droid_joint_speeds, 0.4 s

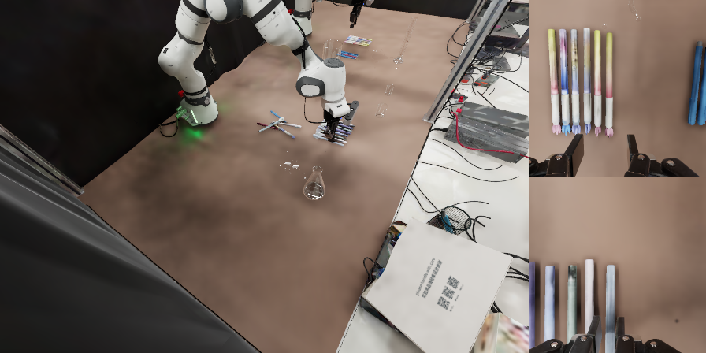R joints 17 38 -2 -108 -1 154 12, 639 -354 29, 11 1 -99, 6 -100 0, 17. L joints -6 -14 9 -164 6 151 -5, 355 545 121, 0 0 -100, 5 -100 0, 44. Camera 886 -1148 840, -38 45 -81, 82 56 -8

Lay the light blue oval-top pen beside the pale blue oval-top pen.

[0.14, -0.47, -0.11, -0.37, 0.06, -0.15, 0.67, 0.79, 0.00, 0.00, 0.00, 0.00, 0.00, 0.00, 0.00, 0.50]
